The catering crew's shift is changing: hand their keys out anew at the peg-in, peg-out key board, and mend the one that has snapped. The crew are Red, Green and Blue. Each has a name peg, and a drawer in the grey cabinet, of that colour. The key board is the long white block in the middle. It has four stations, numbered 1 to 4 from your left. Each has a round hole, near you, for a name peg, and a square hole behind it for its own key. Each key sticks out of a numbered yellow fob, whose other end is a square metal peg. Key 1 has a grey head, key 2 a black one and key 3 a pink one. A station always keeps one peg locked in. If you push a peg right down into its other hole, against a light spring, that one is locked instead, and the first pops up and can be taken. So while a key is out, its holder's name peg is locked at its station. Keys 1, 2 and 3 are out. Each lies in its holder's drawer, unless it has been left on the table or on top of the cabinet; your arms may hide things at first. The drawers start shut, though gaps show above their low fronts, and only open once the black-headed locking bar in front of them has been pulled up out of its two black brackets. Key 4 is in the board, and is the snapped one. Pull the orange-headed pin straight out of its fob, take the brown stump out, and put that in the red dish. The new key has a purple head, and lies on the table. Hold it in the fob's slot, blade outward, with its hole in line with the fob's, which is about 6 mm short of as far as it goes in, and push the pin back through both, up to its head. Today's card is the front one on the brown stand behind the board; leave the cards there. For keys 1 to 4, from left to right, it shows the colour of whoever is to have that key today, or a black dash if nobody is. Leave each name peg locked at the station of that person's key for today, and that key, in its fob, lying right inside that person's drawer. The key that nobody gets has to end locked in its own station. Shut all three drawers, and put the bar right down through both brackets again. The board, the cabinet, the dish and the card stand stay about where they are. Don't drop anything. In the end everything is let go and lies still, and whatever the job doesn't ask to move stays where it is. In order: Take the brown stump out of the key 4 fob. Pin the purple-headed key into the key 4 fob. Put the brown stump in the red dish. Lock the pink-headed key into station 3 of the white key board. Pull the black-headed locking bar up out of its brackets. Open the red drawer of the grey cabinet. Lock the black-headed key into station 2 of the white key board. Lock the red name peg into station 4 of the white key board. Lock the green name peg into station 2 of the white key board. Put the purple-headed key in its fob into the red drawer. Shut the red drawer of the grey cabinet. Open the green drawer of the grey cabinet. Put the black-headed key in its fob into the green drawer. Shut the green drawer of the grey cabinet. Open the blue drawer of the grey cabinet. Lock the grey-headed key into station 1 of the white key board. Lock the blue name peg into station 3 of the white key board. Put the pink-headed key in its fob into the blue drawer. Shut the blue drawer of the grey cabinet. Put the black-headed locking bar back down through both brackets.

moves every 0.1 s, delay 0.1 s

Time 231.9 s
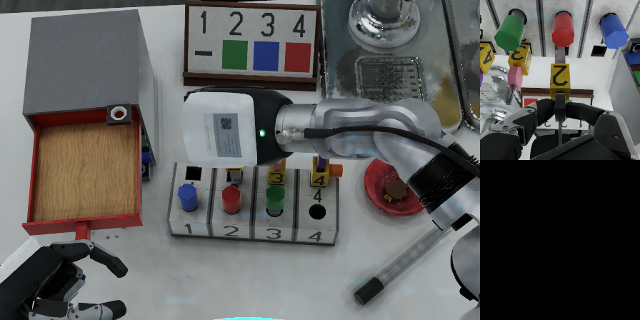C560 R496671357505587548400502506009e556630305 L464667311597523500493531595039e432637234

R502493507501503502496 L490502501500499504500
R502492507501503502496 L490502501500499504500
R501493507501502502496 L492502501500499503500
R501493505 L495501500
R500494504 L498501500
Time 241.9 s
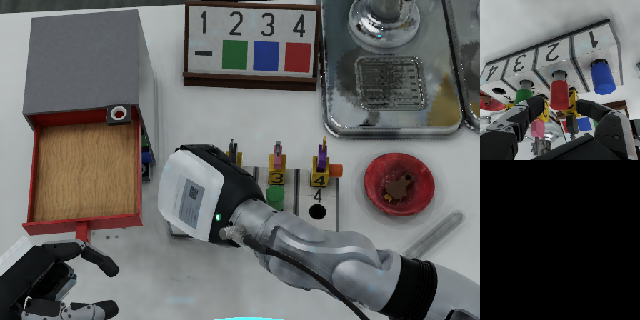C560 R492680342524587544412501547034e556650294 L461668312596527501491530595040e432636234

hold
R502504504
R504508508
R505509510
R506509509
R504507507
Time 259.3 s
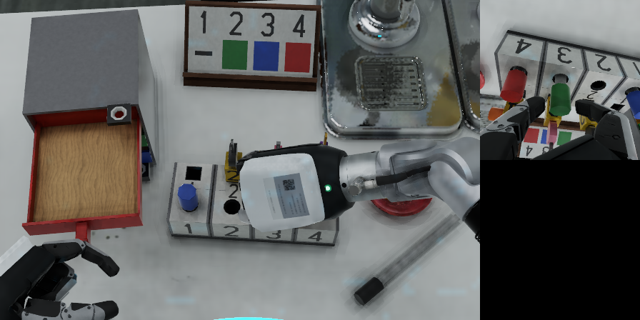C560 R510683342496591541401502486032e567630296 L461668312596527501491530595041e432636234

R501504505
R500503505
R499503505
R499505506
R500504505
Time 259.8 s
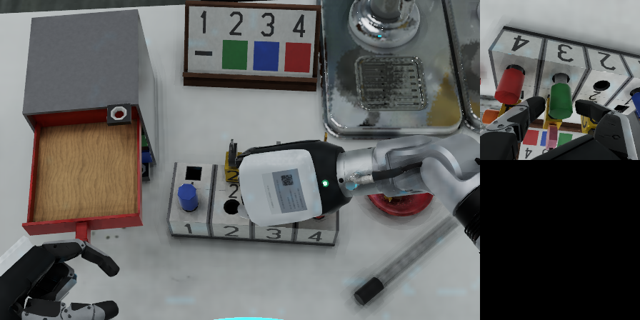C560 R510685344496591541401502486032e565631298 L461668312596527501491530595041e432636234

R500501503
hold
R499499500500499501465
R499499500500499501465
R499499500500500500482
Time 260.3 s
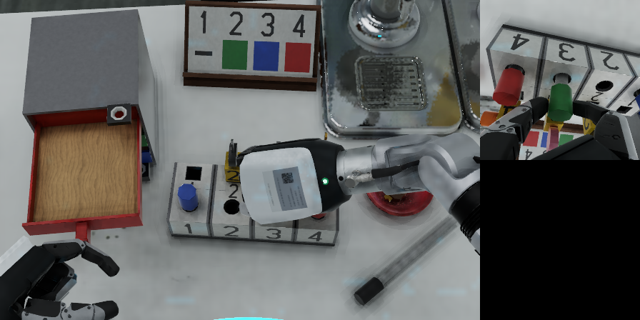C560 R510686345496591541401501486024e564632299 L461668312596527501491530595041e432636234

R499499500500500500482
R499499499500500500482
hold
hold
hold
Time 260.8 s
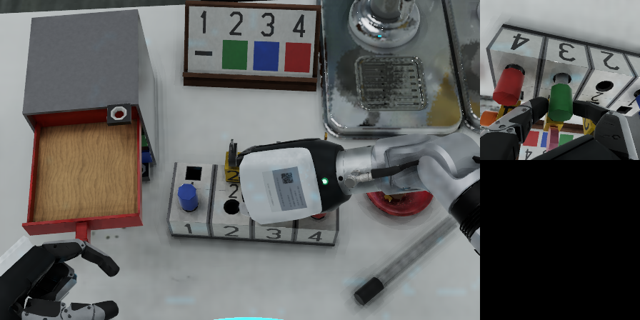C560 R510686345496591541401502486024e564632299 L461668312596527501491530595041e432636234

hold
R499497500500500501509
R499495500
R498489501
R498484501
R498478500
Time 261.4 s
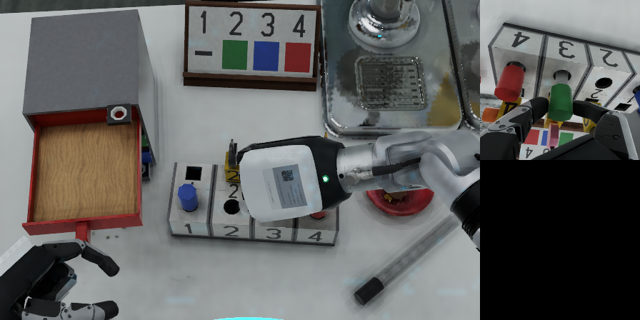C560 R510684345496591541401502487024e564631299 L461668312596527501491530595041e432636234

R498475500
R499471499
R500470498
R486481498499500500490
R474493498
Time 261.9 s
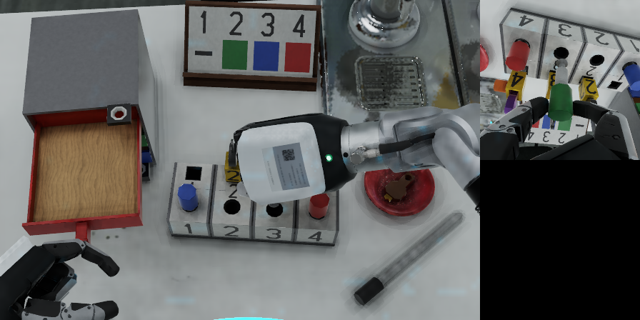C560 R509673346496591542401502487024e565626300 L461668312596527501491530595041e432636234

R476499500
R482500503
R484501505501500500490
R484501505
R488501506
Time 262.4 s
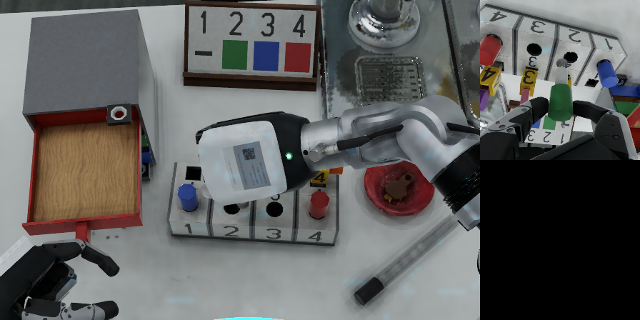C560 R498672345494591541401501484024e560626303 L461668312596527501491530595041e432636234

R491502506500501499490
R495501505
R499504504
R502508502
R502510502
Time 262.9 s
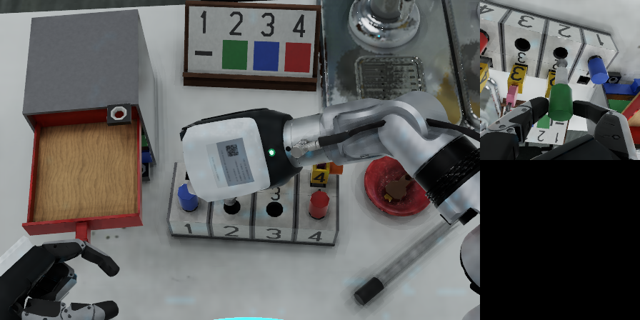C560 R495672346494591541401501484024e557627305 L461668312596527501491530595041e432636234

R502511502
R501509502
R501506502
R501504502
R501503502
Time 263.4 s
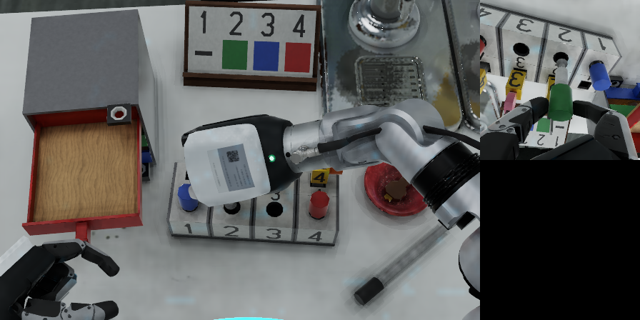C560 R495675346495591541401501484024e557628305 L461668312596527501491530595041e432636234

R501502502
R501502501
R501502502
R501502501
R501501501
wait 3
R500504500501500499490
R500508499502500498490
R500508499
